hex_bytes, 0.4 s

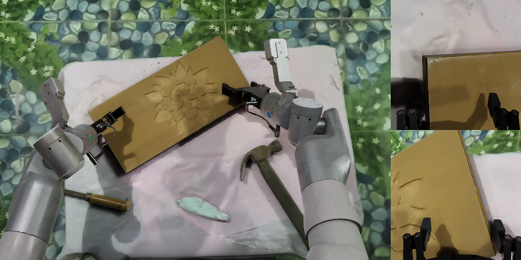R 106 1149 388, -41 74 54, 91 38 18, 69. L -203 1146 303, 18 87 46, 78 -41 47, 69. Camera 1180, 0 97 24, 100 0 0

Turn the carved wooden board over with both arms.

7EA7D780C7FC8018030007F781E820800800800000
